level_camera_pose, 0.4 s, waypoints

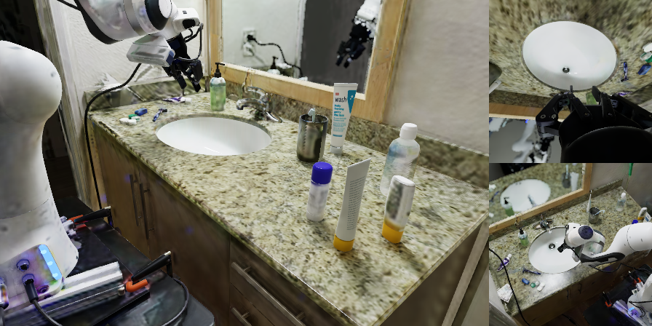R -156 223 988, 26 87 42, -84 -1 54, 50. Camera 377, 1 43 90, 100 -2 0
R461556497526587542416499554050

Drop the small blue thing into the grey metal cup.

R428566523524585546411501546049
